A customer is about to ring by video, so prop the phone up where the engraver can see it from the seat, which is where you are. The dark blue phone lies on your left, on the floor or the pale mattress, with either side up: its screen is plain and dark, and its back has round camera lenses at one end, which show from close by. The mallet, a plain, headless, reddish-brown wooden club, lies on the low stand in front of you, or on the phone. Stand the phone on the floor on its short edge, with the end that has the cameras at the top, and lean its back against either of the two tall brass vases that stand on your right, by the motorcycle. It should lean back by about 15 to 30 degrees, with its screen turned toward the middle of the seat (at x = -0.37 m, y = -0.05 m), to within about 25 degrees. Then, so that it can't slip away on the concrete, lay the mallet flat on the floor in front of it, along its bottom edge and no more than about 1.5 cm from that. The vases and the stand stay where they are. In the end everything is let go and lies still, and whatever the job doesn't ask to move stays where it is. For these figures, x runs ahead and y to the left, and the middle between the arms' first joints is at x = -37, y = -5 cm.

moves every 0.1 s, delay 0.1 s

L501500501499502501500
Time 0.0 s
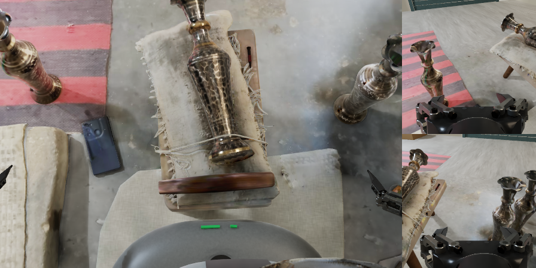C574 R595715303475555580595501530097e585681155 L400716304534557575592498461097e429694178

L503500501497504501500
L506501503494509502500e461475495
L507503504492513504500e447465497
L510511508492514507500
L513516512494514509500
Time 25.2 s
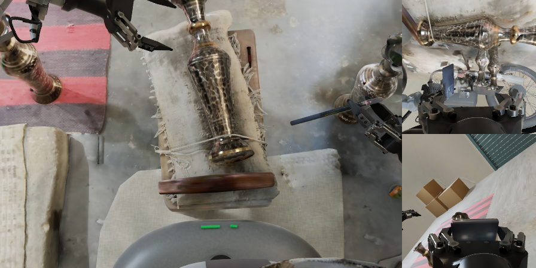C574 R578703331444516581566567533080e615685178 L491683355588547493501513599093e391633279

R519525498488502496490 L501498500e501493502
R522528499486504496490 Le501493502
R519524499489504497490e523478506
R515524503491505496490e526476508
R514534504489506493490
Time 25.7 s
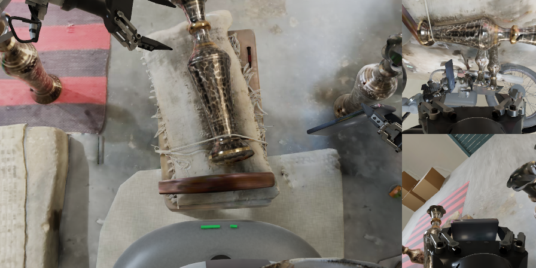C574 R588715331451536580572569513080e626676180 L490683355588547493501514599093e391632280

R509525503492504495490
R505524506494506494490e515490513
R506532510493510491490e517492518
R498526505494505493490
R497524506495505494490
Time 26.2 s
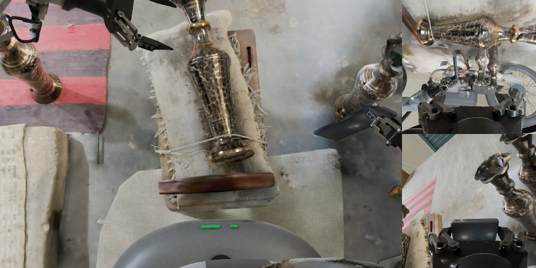C574 R594730334469553579580559493080e633673186 L491683355588547493501513599093e391632280

R503531510494509492490
R499526507495507494490e501511518
R500528507495508494490e498514519
R505533509493509491490 Le501494502
R500527507495507494490 Le501494502
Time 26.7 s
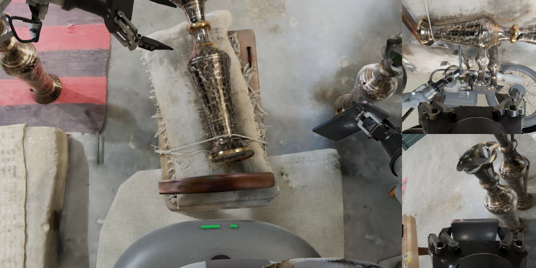C574 R596743338489563577585546475080e632680195 L491683355588547493501513599093e391631280

R500528507495507494490
R504534509493510492490
R501528508495508494490
R499529507495507494490
R505534509493510491490
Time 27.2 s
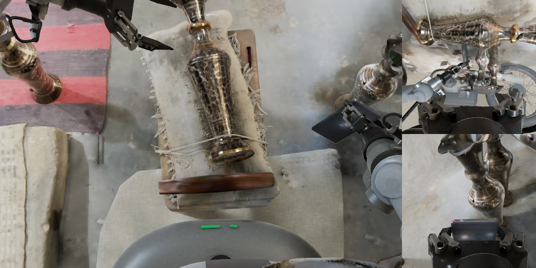C574 R599756342509570571585531459080e623693206 L491683355588547493501513599093e391630280

R501528508494508494490
R499529507494507495490
R505531508494509492490
R502529507495508493490e469520522
R499525505495506495490e472516517
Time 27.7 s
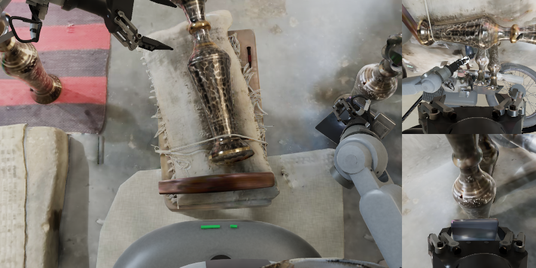C574 R602769347529574560581515443080e611704219 L491683355588547493501513599093e391630280

R501522504496506496490
R501514503497504497490
R501513501497503497490
R502511502498502496490 Le501494502
R501511502498502497490 Le501494502
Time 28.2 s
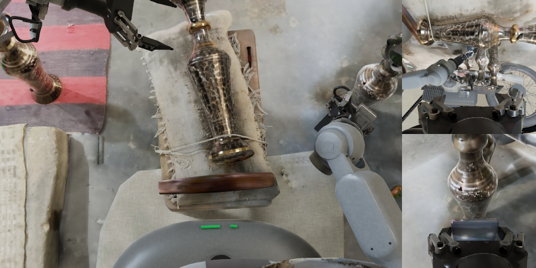C574 R602776349539575554576507436080e601709226 L491683355588547493501513599093e391630280

R502508500498502498490
R502506501
R502506501499502498490
R502506501499502498490
R501505501499501498490
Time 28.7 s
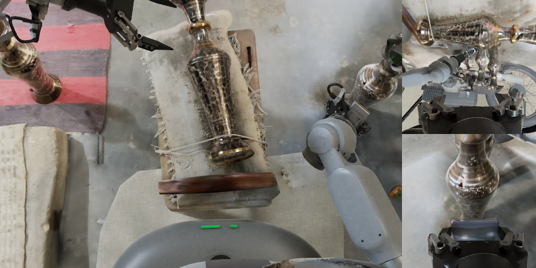C574 R602780349542575551574503433080e598710229 L491683355588547493501513599093e392629280

R503505500
R503505500499501498490
R502503500
R500502500
R502501500
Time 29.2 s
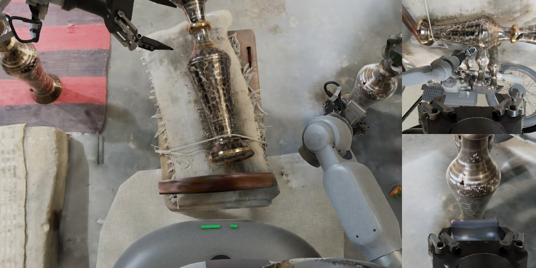C574 R602781350544575549573501432080e597710231 L491683355588547493501513599093e392629280

R502501500
R502501500
R502501499
R502500499
R502500499
R502500499
R502500499
R502500499
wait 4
R501502501
R502503503
R503504504
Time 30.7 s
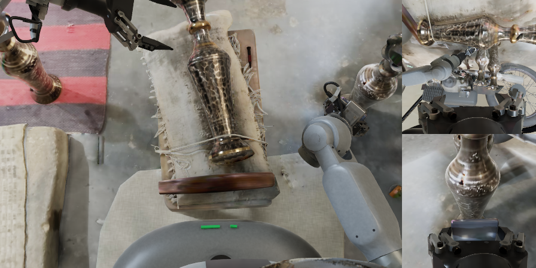C574 R603782350545575549573501432080e597710231 L491683355588547493501513599093e392628280

R503504504
R503504504
R503503503
R503503503
R503504504
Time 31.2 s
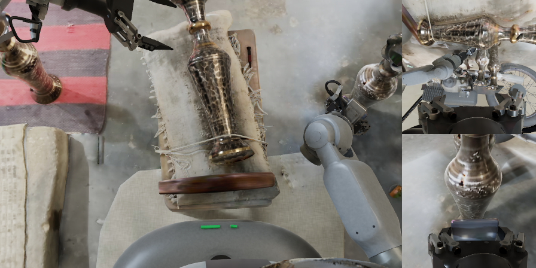C574 R604783351545575549573501432080e597710232 L491683355588547493501513599093e392628280

R504504504
R503503503
R503504503
R503504504
R503504504
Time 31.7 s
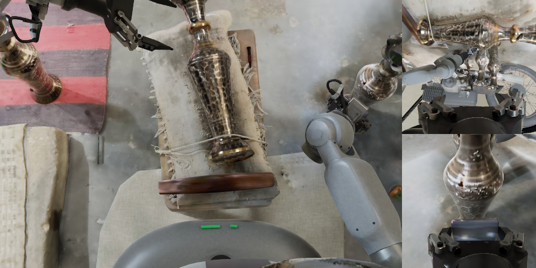C574 R606785353545575549573501432080e597710233 L491683355588547493501513599093e392628280

R502503503
R502503503
R502504504
R503504504
R502503503
